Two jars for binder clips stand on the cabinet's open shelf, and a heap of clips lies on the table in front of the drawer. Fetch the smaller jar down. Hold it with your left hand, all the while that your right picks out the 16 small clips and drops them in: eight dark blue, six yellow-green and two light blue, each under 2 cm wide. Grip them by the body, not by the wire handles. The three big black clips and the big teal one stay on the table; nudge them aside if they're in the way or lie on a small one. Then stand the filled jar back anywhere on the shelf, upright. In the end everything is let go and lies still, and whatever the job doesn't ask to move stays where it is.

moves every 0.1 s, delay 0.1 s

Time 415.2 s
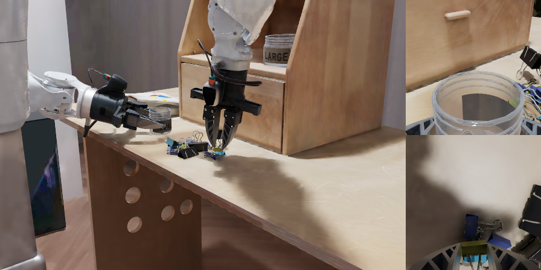C518 R506577471489599505414488550018e514469400 L477576506596526490490500400050e351535472

R491454515499516497500
R476466528499521496500
R462483533498520498500
R461493536498520498500
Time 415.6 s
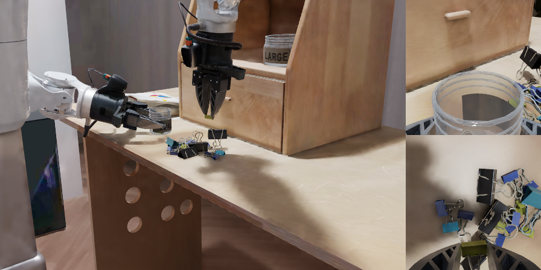C518 R498563480494600505432492573018e513461406 L477576506596526490490500400050e351535472

R459498537497520498500
R459499537498521498500
R459499538498521498500
R458499537498521499500
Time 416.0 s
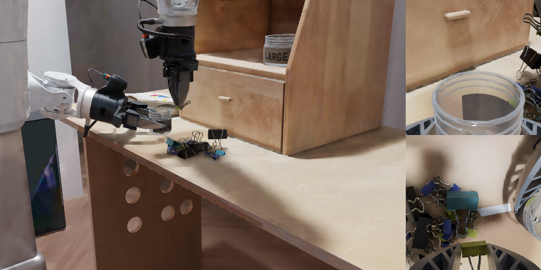C518 R481563495499600502459498591018e507463424 L477576506596526490490500400050e351535472

R466501532499517499500e481518536
R474505524499512499500e483518527
R485507513499507500500
R493506505
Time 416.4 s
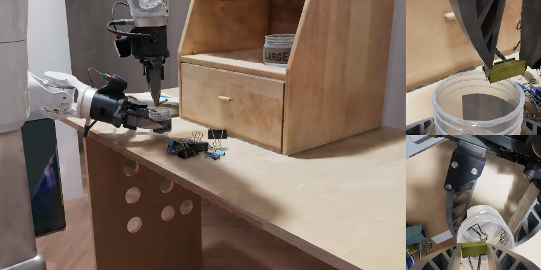C518 R470565505501600500477500597018e501468436 L477576506596526490490500400050e351535472

R500503501
hold
hold
hold
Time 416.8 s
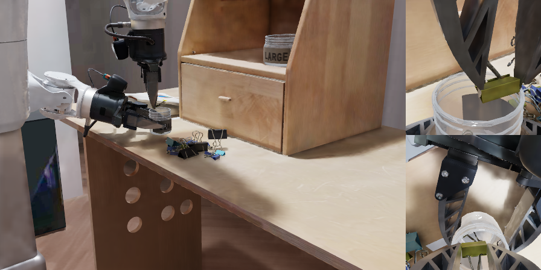C518 R470566505500600500477500597018e500469437 L477576506596526490490500400050e351535472

R501501503
R502501505
R501501503
hold
hold
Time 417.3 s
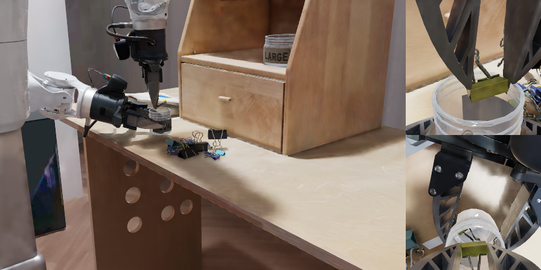C518 R471566506500600500478500598018e500469438 L477576506596526490490500400050e351535472

hold
R501496498500501501514
R503493496500502501509
R517494484501515505500
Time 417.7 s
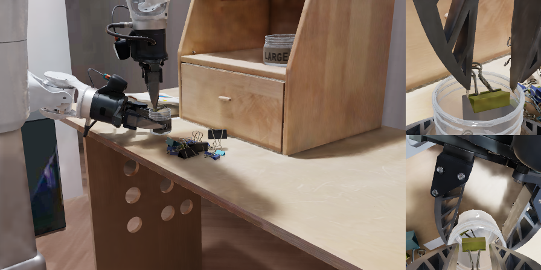C518 R471565505500600500479500598028e502470433 L477576506596526490490500400050e351535472

R528497471502527509500
R538502462502529509500
R537505458501525509500
R540506456501524509500
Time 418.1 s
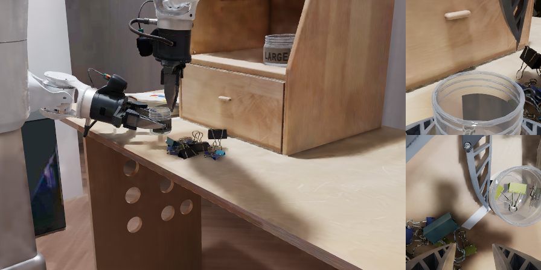C518 R486566491488599505518497598027e510471415 L477576506596526490490500400050e351535472

R541507457501524508500
R540507457501524508500e505514439
R540506457501524508500e500514441
R529515468501518507500
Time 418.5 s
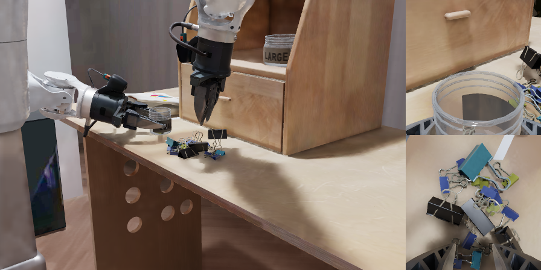C518 R503569473480597512551500586027e514476394 L477576506596526490490500400050e351535472

R517523481501513505500
R505522491500506502500
R500516498
R497507501
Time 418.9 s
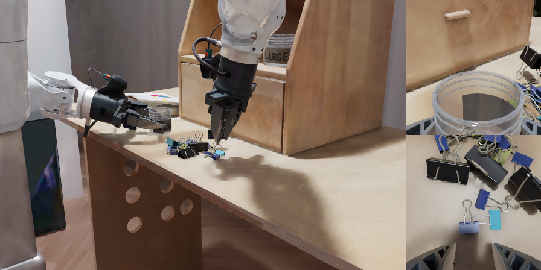C518 R507577468478596515560501580027e513479386 L477576506596526490490500400050e351535472

R499502500
hold
hold
R500501500498499497500
R499502500495498493500
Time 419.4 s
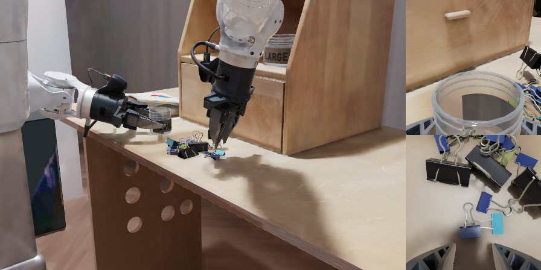C518 R507578468479597514559501580027e513480388 L477576506596526490490500400050e351535472

R496502501494497492500
R495502501495497492500
R496502500495497492500
R496501501494496492500
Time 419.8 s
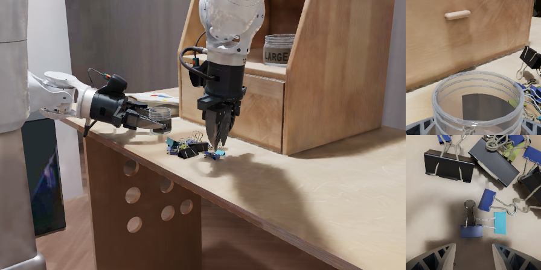C518 R506579468491599505557501582027e514479393 L477576506596526490490500400050e351535472

R497503501495497493500
R497505501496497494500
R499504499497498497500
R499504500
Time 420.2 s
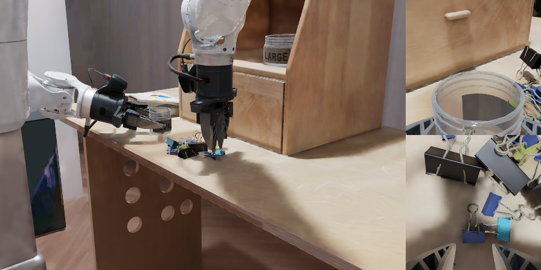C518 R505581468499600499553501585027e514479398 L477576506596526490490500400050e351535472

R501505500
R500506500
R500507499
R500507499
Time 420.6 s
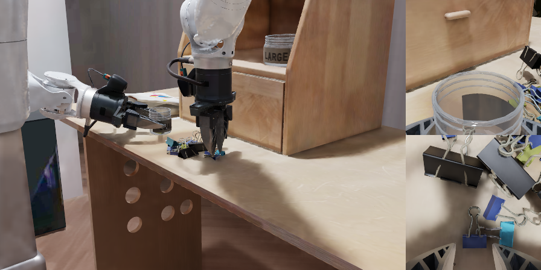C518 R505583468499600499553501585027e514480400 L477576506596526490490500400050e351535472

R499507500
R500504500
hold
R500500500
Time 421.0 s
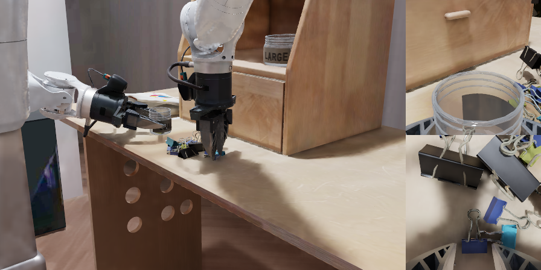C518 R505584469499600499553502585026e513480400 L477576506596526490490500400050e351535472

hold
R500499500
hold
R500499500500500500486
R500499500500500500486
R500499500500500500492
R500499500500500500495
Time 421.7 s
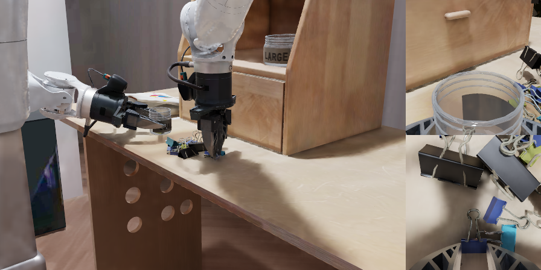C518 R505584469499600499553502585017e513480400 L477576506596526490490500400050e351535472

R500500500500500500495
R500500500500500500495
R500490500500500500505
R500480500
R499460504501498500500
R497444508501496500500
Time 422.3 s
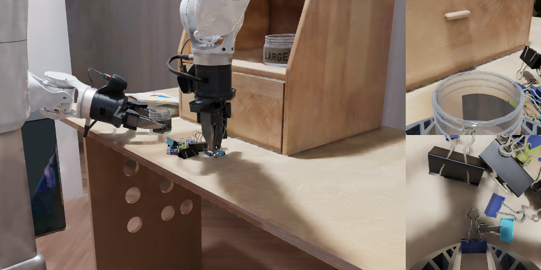C518 R504576468498600498552503585017e514476401 L477576506596526490490500400050e351535472

R484455527502495499500
R471474542502494499500
R461490548501492500500
R463496550501493499500
